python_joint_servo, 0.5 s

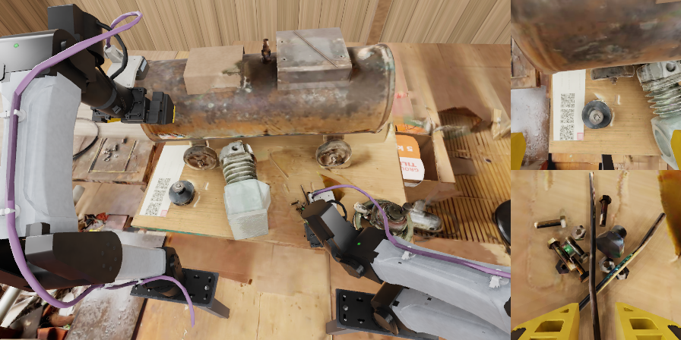R joints 52 63 16 -8 21 26, 196 -96 29, 62 20 -76, 33 -94 2, 19. L joints 14 77 99 -83 6 10, 275 300 312, 49 1 -87, 4 -100 1, 93. Camera -90 -20 694, 54 14 -83, 14 -99 -7
right.servo_j([0.911, 1.092, 0.283, -0.148, 0.368, 0.450])
right.gripper.move(0.019)
left.servo_j([0.239, 1.339, 1.722, -1.451, 0.102, 0.176])
left.gripper.move(0.093)

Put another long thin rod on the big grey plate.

right.servo_j([0.888, 1.143, 0.271, -0.095, 0.330, 0.427])
